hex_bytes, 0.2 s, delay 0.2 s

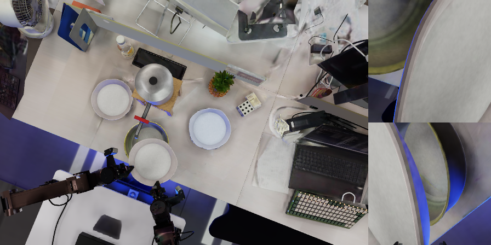R -110 1317 -181, -18 71 68, 17 70 -69, 20. L -223 1326 -110, 66 72 20, 69 -69 21, 3. Camera 1514, 0 100 7, 100 0 0

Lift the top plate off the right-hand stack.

9EE82D8A37EE88C894C1FA037707CD72588078DFFF
